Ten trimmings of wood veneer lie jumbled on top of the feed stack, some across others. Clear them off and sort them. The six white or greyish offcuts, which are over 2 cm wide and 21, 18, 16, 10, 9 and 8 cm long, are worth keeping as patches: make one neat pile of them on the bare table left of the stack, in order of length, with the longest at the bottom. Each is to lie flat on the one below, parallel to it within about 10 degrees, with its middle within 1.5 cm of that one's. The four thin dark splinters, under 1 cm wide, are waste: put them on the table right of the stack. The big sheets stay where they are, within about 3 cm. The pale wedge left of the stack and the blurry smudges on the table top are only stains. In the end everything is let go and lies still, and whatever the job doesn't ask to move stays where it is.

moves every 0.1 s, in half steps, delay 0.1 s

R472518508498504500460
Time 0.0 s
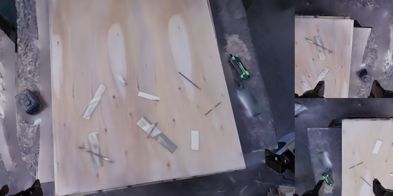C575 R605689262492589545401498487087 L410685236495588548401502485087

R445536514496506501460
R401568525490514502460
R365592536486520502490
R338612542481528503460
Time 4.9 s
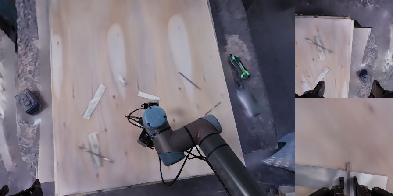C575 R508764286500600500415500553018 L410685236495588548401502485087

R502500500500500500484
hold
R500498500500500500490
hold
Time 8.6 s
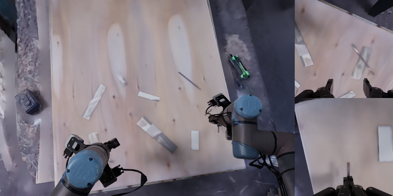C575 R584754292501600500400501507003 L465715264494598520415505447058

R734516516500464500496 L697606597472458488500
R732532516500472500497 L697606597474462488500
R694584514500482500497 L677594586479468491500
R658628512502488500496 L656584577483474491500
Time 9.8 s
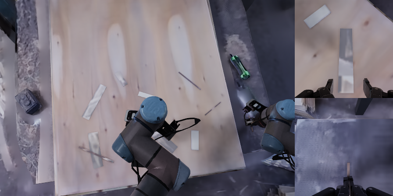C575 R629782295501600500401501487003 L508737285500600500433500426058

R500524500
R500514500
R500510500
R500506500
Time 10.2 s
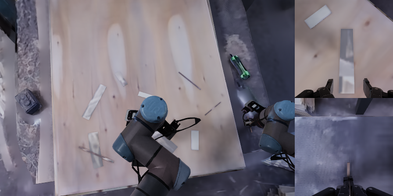C575 R629785295501600500401501487003 L508737286500600500433500426058

R500504500
hold
hold
hold
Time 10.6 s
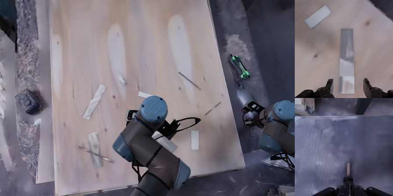C575 R629786295500600500401500487003 L508737286500600500433500426058

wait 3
R500500500502500500514 L507524491
R500500500502500500514 L517548482
R500462500502500500514 L529586472
R500426500500500500514 L538614465
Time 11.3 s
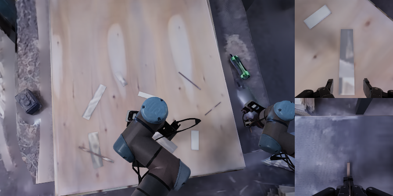C575 R629786295500600500401500487003 L508738285500600500433500426058

R500366500500500500512 L533624469
R500318502 L526622474
R500308502 L517602482
R498312500 L510584487
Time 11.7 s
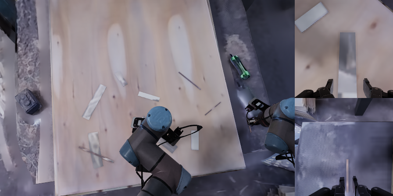C575 R629776295500600500401500487017 L512751282500600500433500426058

R498346500 L505562493
R498378498 L503546496
R498418498 L502534498
R498450500 L502524498
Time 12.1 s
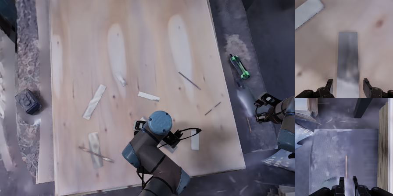C575 R629754295500600500401500487017 L514761280500600500433500426058

R498472500 L502516500
R500484500 L500510500
R500490500 L500508500
R500494500 L500506500
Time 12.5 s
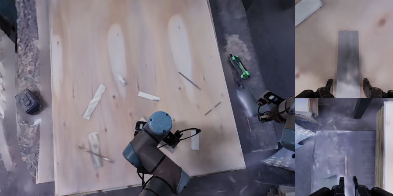C575 R629749295500600500401500487017 L514763280500600500433500426058

R500496500 L500504500
hold
hold
hold
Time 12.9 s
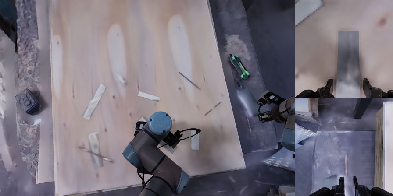C575 R629749295500600500401500487017 L514764280500600500433500426058

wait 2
L500500500500500502485
L500500500500500502485
L500498500500500502485
hold
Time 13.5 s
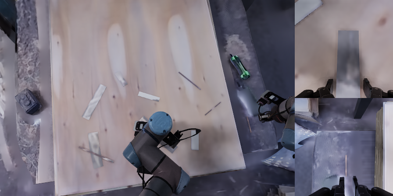C575 R629749295500600500401500487017 L514764280500600500433500426055

L500498500500500500492
hold
L500492500
L500484500
L496464499
L492446499
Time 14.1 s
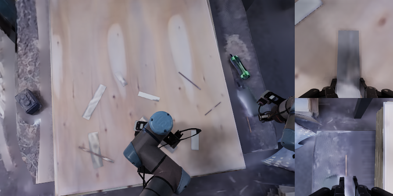C575 R629749295500600500401500487017 L514763280499600500433499426044

L476438496
L460438496
L454450495
L452464495
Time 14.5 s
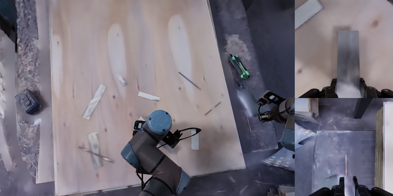C575 R629749295500600500401500487017 L512757280499600500433499426044

L464478496
L474488496
L486492498
L492496499
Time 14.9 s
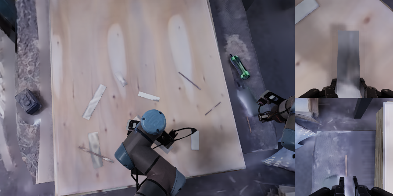C575 R629749295500600500401500487017 L507754279499600500433500426044

L494498499
L496498499
hold
hold
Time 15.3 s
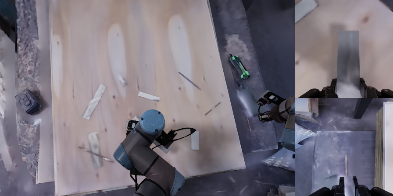C575 R629749295500600500401500487017 L506753279499600500433500426044

hold
hold
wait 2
L466500497500502500460
L430500493500506500460
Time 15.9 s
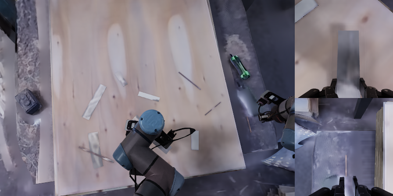C575 R629749295500600500401500487017 L506753279500600500433500426044

L374500489500514500460
L332500484500520500490
L301500479500528500490
L283500477500532500490
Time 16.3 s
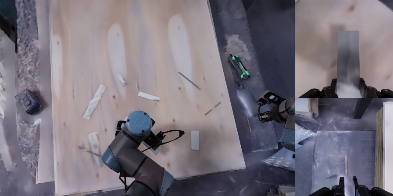C575 R629749295500600500401500487017 L496753279500600500431500428044

L275502475500538500490
L271502475500540500490
L269502474500544500490
L267500474500546500490
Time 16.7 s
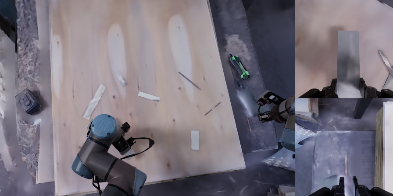C575 R629749295500600500401500487017 L467753276500600500420500440044

L267500474500546500490
L267500474500546500490
L267500474500546500490
L267500474500546500490
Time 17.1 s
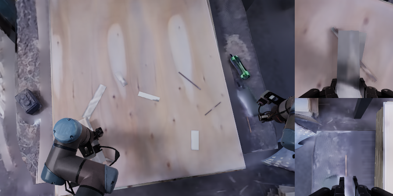C575 R629749295500600500401500487017 L439753273500600500410500456044

L267500474500542500490
L267500474500540500490
L265502474500536500490
L267504474500534500490
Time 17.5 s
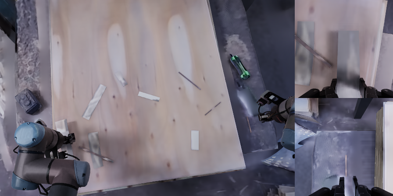C575 R629749295500600500401500487017 L411753270501600500404501473044

L271526473500526502490
L277548474500520502490
L321596478500512502490
L363638485500506500490
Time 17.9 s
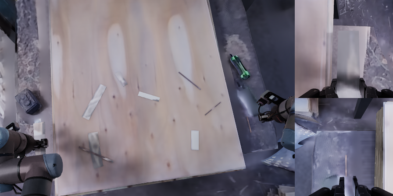C575 R629749295500600500401500487017 L387754268500600500401500484044

L412654490
L451656492
L475632494
L488608496
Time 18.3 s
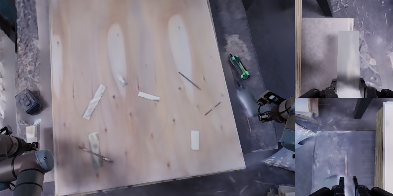C575 R629749295500600500401500487017 L372769266500600500401500487044

L494582497
L498562498
L500546498
L500534498
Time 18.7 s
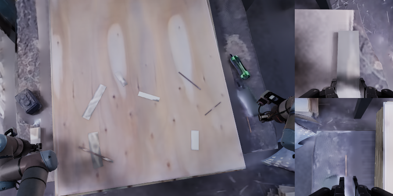C575 R629749295500600500401500487017 L370782266500600501401500487044

L500522498
L500514498
L500510498
L500506498
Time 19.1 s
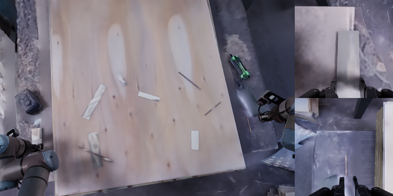C575 R629749295500600500401500487017 L370785266500600501401500487044

L500504498
hold
hold
hold
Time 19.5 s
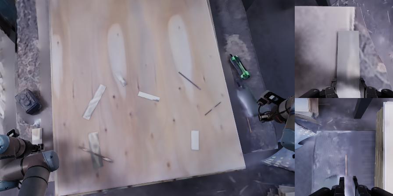C575 R629749295500600500401500487017 L370786266500600500401500487044

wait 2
R466498495500498500500 L500500500500500500514
R433498490500494500500 L500500500500500500514
R378496479500488500500 L500474500500500500514
R333496470500482500500 L500446500500500500514
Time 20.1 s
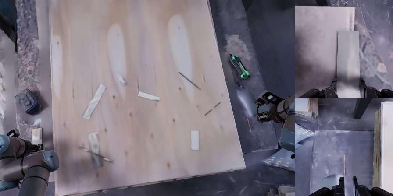C575 R627749295500600500401500487017 L370786266500600500401500487044

R301496463500476500500 L500398502500500500514
R282496458500472500500 L499358504
R272494457500468500500 L500334502
R266494456500466500500 L500320502
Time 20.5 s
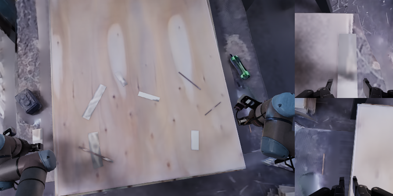C575 R604748291500600500403500477017 L370776266501600500401501487058

R264494453500464500500 L500336500
R262494453500462500500 L500356500
R262496453500460500500 L500388500
R262496453500458500500 L500414500
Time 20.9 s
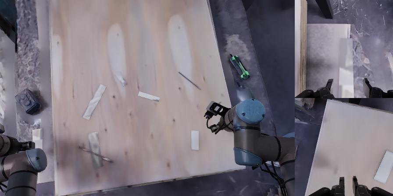C575 R576747287500600500407501463017 L370757266501600500401501487058

R262494453500456500500 L500442500
R262496453498454500500 L500462502
R262496453498454500500 L500478502
R262496453498454500500 L500486502
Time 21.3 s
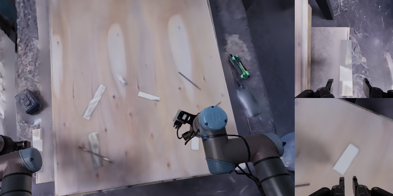C575 R551747282500600501414501449017 L370750265501600500401501487058

R262496453498454500500 L500492502
R262496453498454500500 L500494502
R262496453500454500500 L500496502
R262496453500456500500
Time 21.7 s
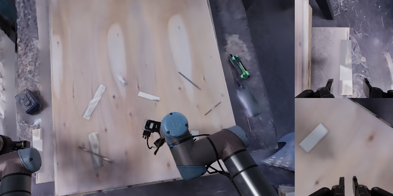C575 R519746277500600500427500432017 L370748266501600500401500487058

R262496453500458500500
R262496453500458500500
R262498453498460500500
R262498453498462500500
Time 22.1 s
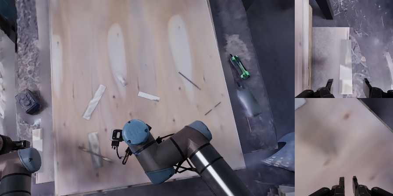C575 R491745272500600500440501420017 L370748266500600500401500487058

R264498453498466500500
R264498453498468500500
R292498458500474500500
R316500461500478500500
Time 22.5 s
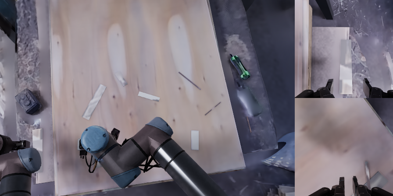C575 R462744267500600500453500412017 L370748266500600500401500487058

R359502470500484500500
R393502475500490500500
R432502483500494500500
R459502490
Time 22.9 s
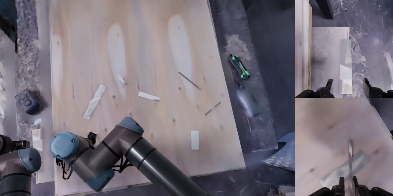C575 R445744263500600500459500409017 L370748266500600500401500487058

R479504495
R490504496
R494504497
R498504498
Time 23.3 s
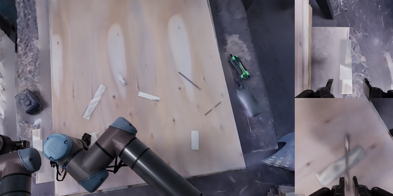C575 R440744262500600500461500408017 L370748266500600500401500487058

hold
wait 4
R515526494
R528552490
R536578487
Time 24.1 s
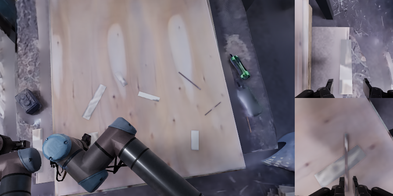C575 R440746262500600500461500408017 L370748266500600500401500487058

R540592488
R534590491
R525580494
R515560496
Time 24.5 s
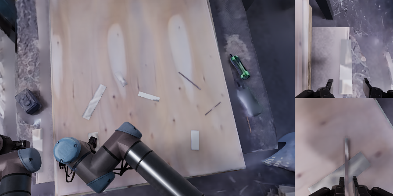C575 R444756260500600500461500408017 L370748266500600500401500487058

R508544499
R504530501
R504522501
R502516502
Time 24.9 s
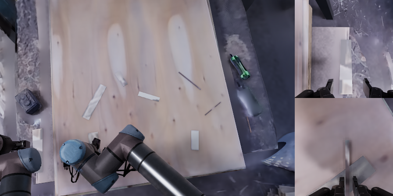C575 R445762260500600500461500408017 L370748266500600500401500487058

R502510502
R502506502
hold
hold
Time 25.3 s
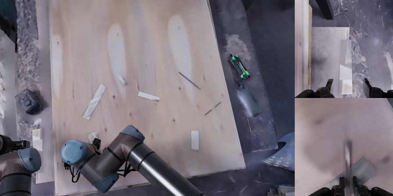C575 R446764260500600500461500408017 L370748266500600500401500487058

hold
hold
R500500502500500500488
R500500502500500500488
R500500500500500500488
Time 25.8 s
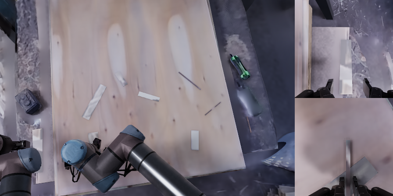C575 R446764260500600500461500408017 L370748266500600500401500487058

hold
R500498500500500500492
hold
R500490500
